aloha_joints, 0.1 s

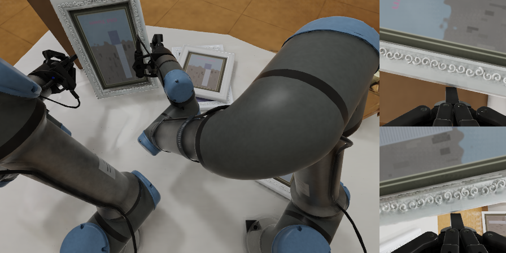R joints -39 -121 -112 32 64 -66, 646 146 223, 87 37 -33, 39 -11 91, 0. L joints -37 -109 -133 27 32 100, 586 429 224, 94 -16 -31, -35 -28 -90, 0. Camera 72 0 745, 43 2 -91, 1 -100 -1
[-0.653, -1.909, -2.321, 0.476, 0.561, 1.750, 0.00, -0.683, -2.119, -1.952, 0.552, 1.113, -1.149, 0.00]

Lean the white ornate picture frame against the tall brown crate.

[-0.640, -2.000, -2.245, 0.602, 0.561, 1.667, 0.00, -0.686, -2.215, -1.821, 0.583, 1.153, -1.195, 0.00]
